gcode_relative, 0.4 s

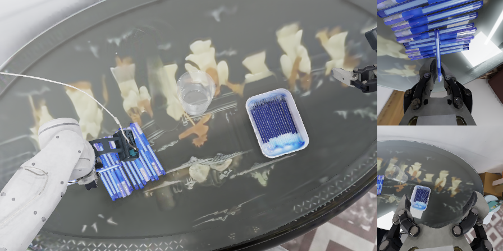R 458 -343 273, 79 22 -57, 28 -96 2, 126. L 393 234 38, 1 -1 -100, -99 -13 -1, 8. Camera 171 56 1029, 28 -6 -96, -22 -98 0

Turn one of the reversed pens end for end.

T2 G91 G1 X0.1 Y-0.4 Z-0.4 A0.1 B-0.1 C-47.6 S0.0
